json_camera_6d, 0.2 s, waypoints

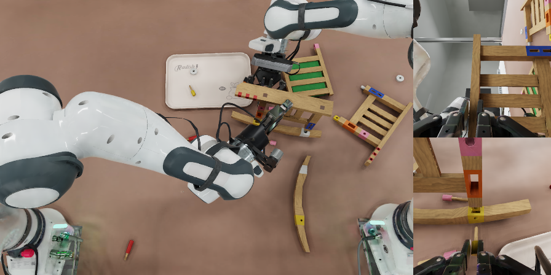R 186 -120 1107, -16 89 42, -97 -21 8, 11. L 222 -88 909, 70 -68 22, 3 34 94, 12. Camera 1034, -2 -35 -94
{"right": {"position": [0.186, -0.120, 1.107], "rotation": [-0.162, 0.398, -0.903, -0.974, -0.212, 0.081], "gripper": 0.011}, "left": {"position": [0.222, -0.088, 0.909], "rotation": [0.710, 0.655, -0.259, 0.034, 0.336, 0.941], "gripper": 0.012}}

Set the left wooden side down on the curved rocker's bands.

{"right": {"position": [0.186, -0.119, 1.107], "rotation": [-0.162, 0.400, -0.902, -0.974, -0.211, 0.081], "gripper": 0.000}, "left": {"position": [0.224, -0.083, 0.915], "rotation": [0.713, 0.650, -0.262, 0.030, 0.345, 0.938], "gripper": 0.000}}
